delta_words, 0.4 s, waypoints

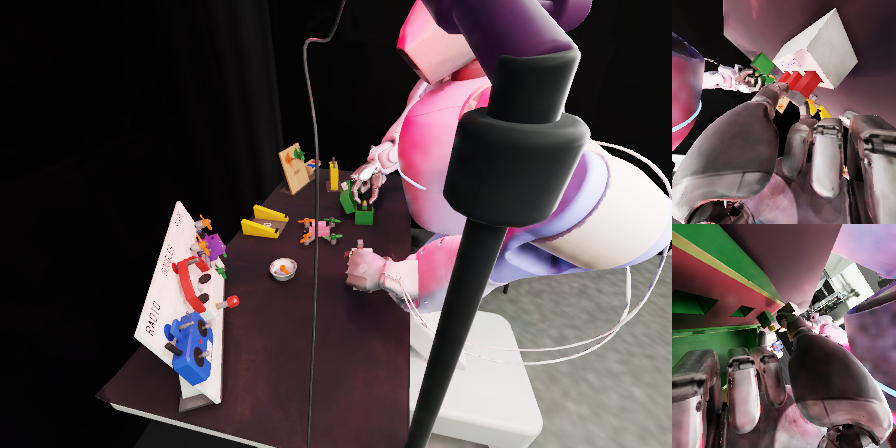R 104 519 925, -4 76 -65, 99 9 5, 30, tips -52 -69 199, -48 -107 199, -28 -75 101, -8 -76 93, 11 -84 84. L 70 519 597, 1 66 75, -100 3 0, 27, tips -48 77 195, -46 112 194, -28 79 96, -7 80 91, 13 87 82. Camera 597, 0 55 83, 100 0 0

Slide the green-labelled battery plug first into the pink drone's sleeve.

R down 10 near 5 tipaway 0 open 1t500500500i500501500m500500500 L right 0 tipaway 0 open 3t500500500i500500500
